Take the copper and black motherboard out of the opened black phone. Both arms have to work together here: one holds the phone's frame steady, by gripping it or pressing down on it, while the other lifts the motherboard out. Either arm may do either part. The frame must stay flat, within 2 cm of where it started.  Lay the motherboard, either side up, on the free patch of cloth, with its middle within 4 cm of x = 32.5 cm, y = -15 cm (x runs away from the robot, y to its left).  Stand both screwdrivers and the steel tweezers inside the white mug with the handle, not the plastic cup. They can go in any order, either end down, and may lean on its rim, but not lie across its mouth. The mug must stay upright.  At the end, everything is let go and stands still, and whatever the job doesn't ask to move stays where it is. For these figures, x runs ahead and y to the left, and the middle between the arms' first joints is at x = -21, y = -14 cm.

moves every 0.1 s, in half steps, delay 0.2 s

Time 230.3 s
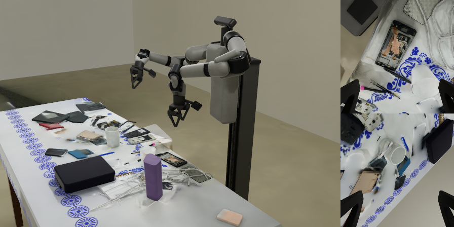C520 R447649748480576438505437422089e524631818 L510668661501600501462501407089e571586627

R507530403491484489500e459502464
R517530401495484491500e458500462
R525528401496482493500e461498463
R534526402496478493500e463494462
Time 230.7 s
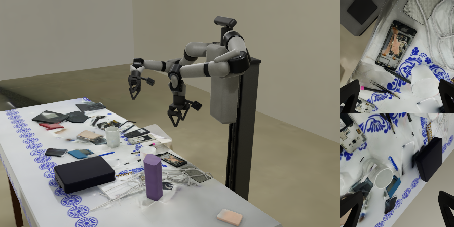C520 R449658730495574433507433426089e516632811 L510668661501600501462501407089e571586627

R541526405499478494500e463490462
R547524411501478497500e466488462
R551524418503478498500e468488463
R553524429504478500500e471486464
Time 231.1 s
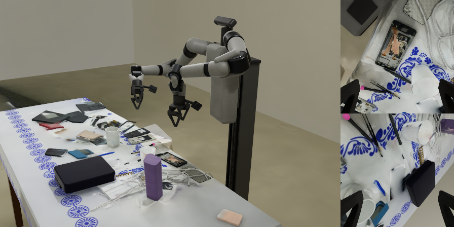C520 R459666711509574433515433428089e509631804 L510668661501600501462501407089e571586627

R554524435505478501500e472484465
R553522445505478501500e475482466
R551522453505478501500e476482468
R547520462507480503500e481484472
